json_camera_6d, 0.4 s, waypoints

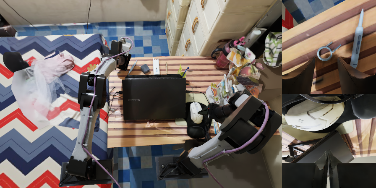R 312 100 851, -29 28 91, -33 87 -37, 0. L -110 -179 1048, 23 -18 96, 92 35 -16, 40. Camera 921, 0 -38 -93
{"right": {"position": [0.312, 0.100, 0.851], "rotation": [0.897, 0.413, 0.155, -0.334, 0.865, -0.374], "gripper": 0.000}, "left": {"position": [-0.110, -0.179, 1.048], "rotation": [0.301, -0.920, -0.251, 0.925, 0.346, -0.158], "gripper": 0.040}}

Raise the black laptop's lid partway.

{"right": {"position": [0.312, 0.100, 0.851], "rotation": [0.898, 0.413, 0.155, -0.333, 0.865, -0.374], "gripper": 0.000}, "left": {"position": [-0.110, -0.216, 0.944], "rotation": [0.324, -0.905, -0.276, 0.920, 0.369, -0.133], "gripper": 0.041}}
